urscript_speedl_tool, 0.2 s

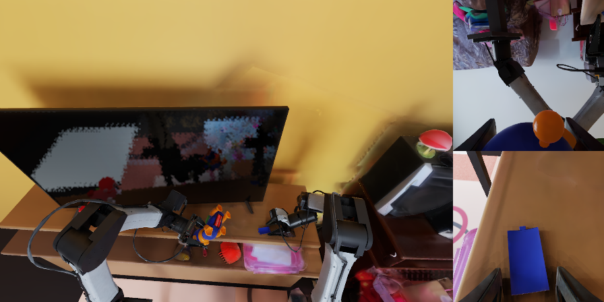R 202 823 353, -80 60 -7, -8 1 100, 40. L -56 734 276, 90 22 -37, 39 -9 92, 51. Camera 836, 1 71 70, 100 -2 0

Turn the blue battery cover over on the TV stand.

speedl(in_tool([0.000, -0.002, 0.000, -0.01, 0.01, 0.01]), a=5) # right
rq_move(167) # right
speedl(in_tool([0.000, 0.000, 0.000, 0.00, 0.00, 0.00]), a=5) # left
rq_move(219) # left
